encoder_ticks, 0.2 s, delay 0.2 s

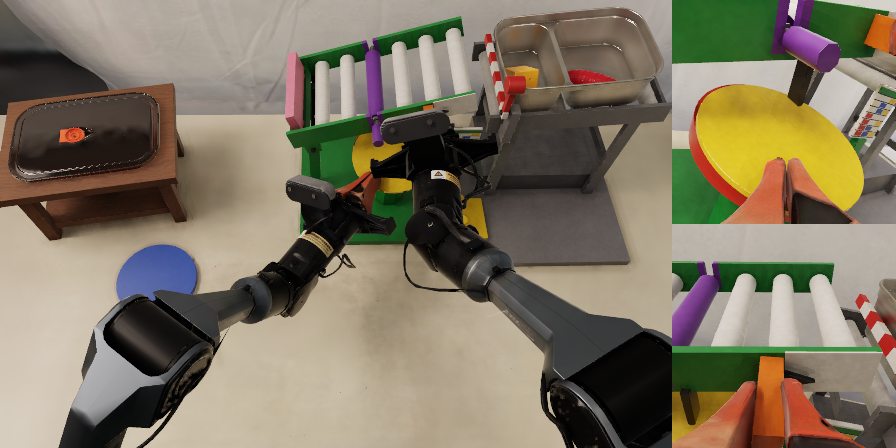R joints 30 108 -72 72 -34 -75, 514 -149 243, 96 -9 -26, -1 -95 31, 15. L joints -34 134 -76 -1 -52 -24, 493 -69 142, 81 -58 -1, -53 -75 40, 1. Camera -2 -8 849, 51 -1 -86, -2 -100 0
2387,3278,1233,2869,1664,1193,15,1660,3570,1183,2032,1456,1779,1

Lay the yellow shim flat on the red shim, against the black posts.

2387,3278,1233,2869,1664,1193,0,1662,3567,1185,2034,1470,1777,2
